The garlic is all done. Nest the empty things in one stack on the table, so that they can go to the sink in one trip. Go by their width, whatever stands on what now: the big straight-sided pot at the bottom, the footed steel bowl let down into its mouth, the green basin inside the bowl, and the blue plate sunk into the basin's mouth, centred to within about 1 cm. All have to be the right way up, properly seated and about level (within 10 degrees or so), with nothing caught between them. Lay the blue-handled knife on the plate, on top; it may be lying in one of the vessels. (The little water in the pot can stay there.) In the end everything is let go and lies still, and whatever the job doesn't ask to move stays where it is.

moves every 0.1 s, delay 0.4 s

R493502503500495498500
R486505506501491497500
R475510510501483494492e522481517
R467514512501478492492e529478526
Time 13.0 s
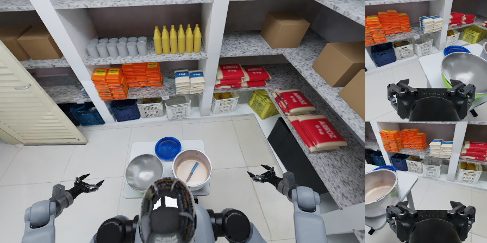C552 R596736346467559574592504539102e599697205 L367734336529560575593500464102e376699195

R460517515501473491488
R456518517501470490492
R455517518501470489489
R454517518502470490492
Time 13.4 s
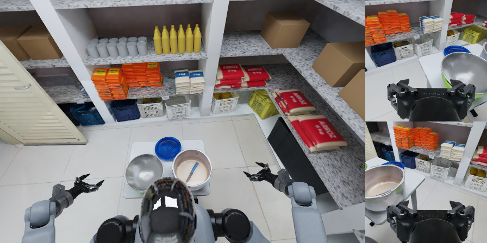C552 R589738349458559569583496555098e604694211 L367734336529560575593500464102e376699195

R454517517502469490488
R455518517501469489492
R455517518502470489488
R455517518502470489492
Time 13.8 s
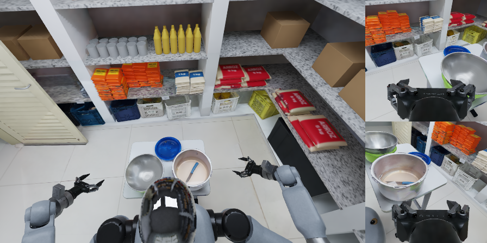C552 R570745355442565549551483584085e618688231 L367734336529560575593500464102e376699195

R456519517501469489489
R457519518502469489492
R459524517502470489488
R461527515502470489492
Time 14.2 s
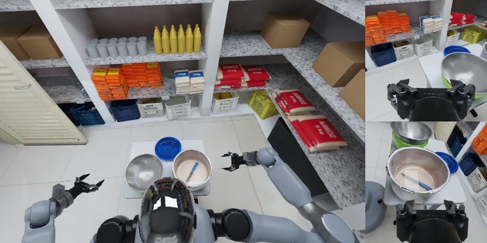C552 R550752361437574524506474596072e625684260 L367734336529560575593500464102e376699195

R463531513501470489489
R465534513501470489492
R468539510501473490490
R470542507501477491494
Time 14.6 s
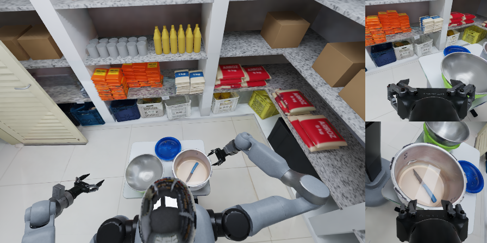C552 R533761367444583500459473587059e621680294 L367734336529560575593500464102e376699195

R478539501500487495500e470501536
R484534496500495498500e481500521
R498519497
R500506498
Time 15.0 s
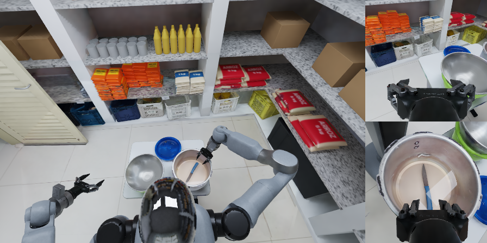C552 R518775371461591483424479561047e607679322 L367734336529560575593500464102e376699195

hold
hold
R499510500500498500500
R497519499500496500500
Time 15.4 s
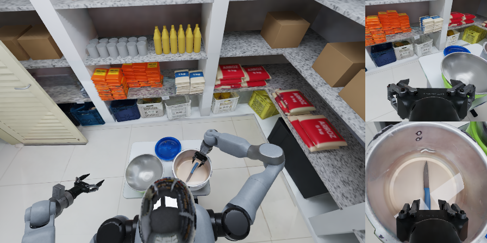C552 R513786370466592480418482554046e599680331 L367734336529560575593500464102e376699195

R496522496499497500494
R495520496500499500494e491498509
R495518496500500500492e490494509
R497516496500500499495
R498509498500500499461
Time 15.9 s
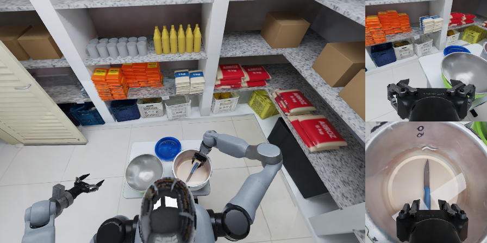C552 R512790369466592479416481551045e597681332 L367734336529560575593500464102e376699195

R499505498499500500463
R500502500500500500476e496493504
R500501500500500500495e496493503
hold
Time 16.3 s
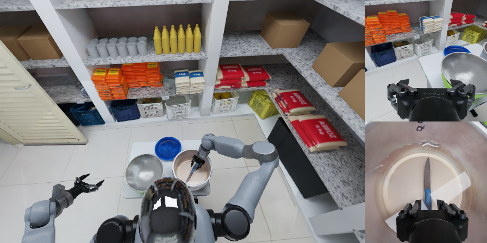C552 R510797368467592479416481551031e594681335 L367734336529560575593500464102e376699195

hold
R500499499500500500536
R500499500500500500536
R505489501500500500532
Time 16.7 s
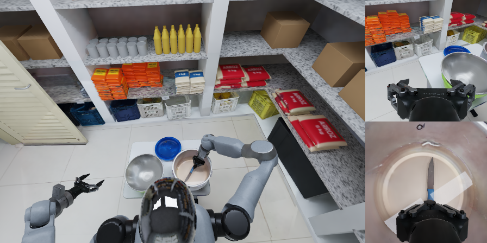C552 R510798368467592479416481551000e593680336 L367734336529560575593500464102e376699195

R510479503499500500514e504483496
R510471508500500500509e505479494
R511471509501500499505
R505483505
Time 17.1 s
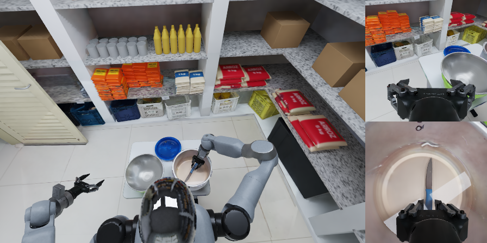C552 R510797368467592479416481551030e593679336 L367734336529560575593500464102e376699195

R500493503
hold
hold
hold
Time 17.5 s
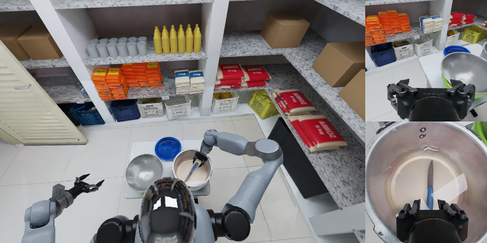C552 R514787370467592478416482551043e595674334 L367734336529560575593500464102e376699195

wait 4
R495509498500502501500
R490517497500504501500
R491521494500503499500
R493520494
R494519494499500500493
R496519495499501500493
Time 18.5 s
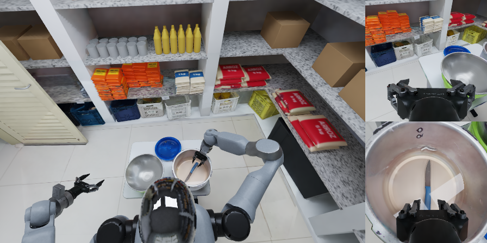C552 R513788371465592480417481553043e595674334 L367734336529560575593500464102e376699195

R499513498500501499460
R501507498500500499462e494496505
R501503500500500500476e495494504
R502502500500500499495
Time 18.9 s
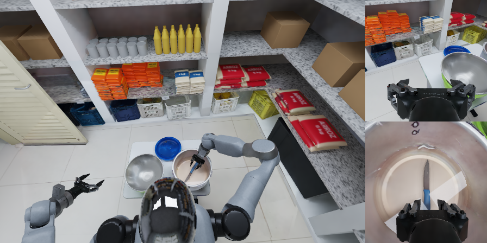C552 R509795369465592480418480554039e593677336 L367734336529560575593500464102e376699195

R502502500
R502501500
hold
R501501500500500500536
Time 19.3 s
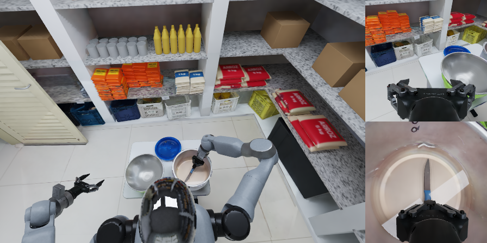C552 R509797368465592480419481555000e591677337 L367734336529560575593500464102e376699195

R501501500500500500536
R505489503500500500532
R512480503499500499514
R511472506500500500509
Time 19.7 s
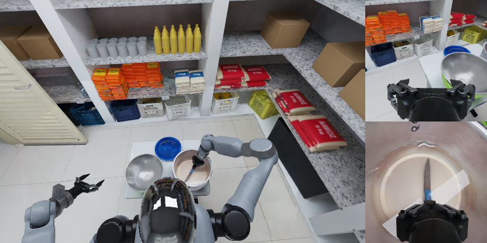C552 R509797368465592481419481555004e591676337 L367734336529560575593500464102e376699195

R508471507500500500505
R503482505
R500493503
hold
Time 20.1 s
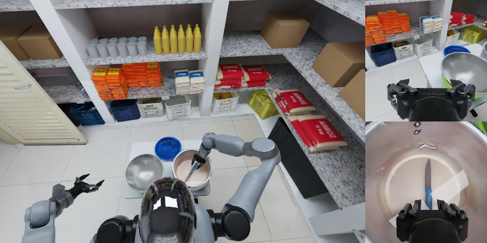C552 R512792369466592480418482555040e593674335 L367734336529560575593500464102e376699195

hold
hold
hold
R496508498501498501500
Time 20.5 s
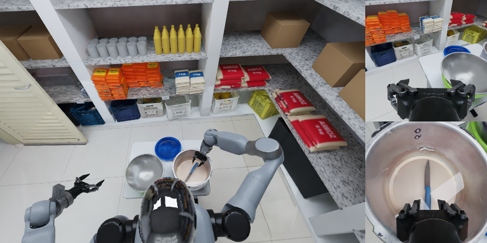C552 R513786371466592480418482555043e594671334 L367734336529560575593500464102e376699195

R493517496
R492521493499498500500
R494520494
R495518496500500500493
R496518496500500499493
R498512497500500499460
R499506499500500500462
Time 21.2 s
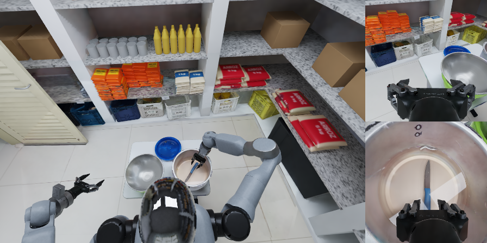C552 R511792369466592480417481553043e593674336 L367734336529560575593500464102e376699195

R501503500500500500475
R501502500500500500495
R501502501
R501502501e497497502
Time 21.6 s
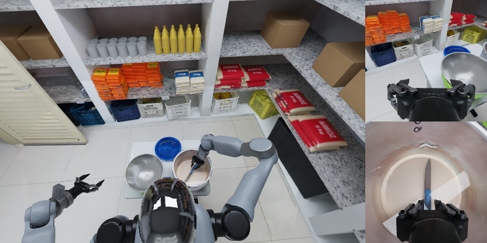C552 R509797368466592480417481552015e591676337 L367734336529560575593500464102e376699195

hold
hold
hold
R500499500500500500536
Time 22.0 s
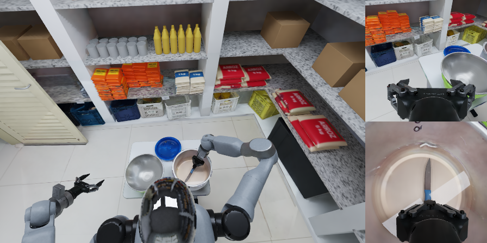C552 R509797368466592480417481553000e591676337 L367734336529560575593500464102e376699195

R499499500500500500536
R504488502500500500532
R511479502499500499514
R511472506500500500509
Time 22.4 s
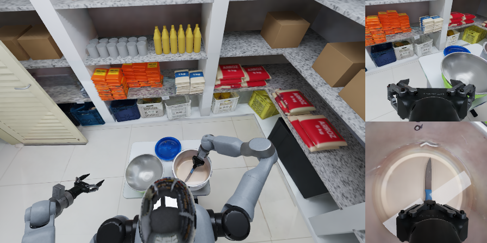C552 R509798368466592480417481553004e591675337 L367734336529560575593500464102e376699195

R509471507500500500505
R504482504
R500494502
hold
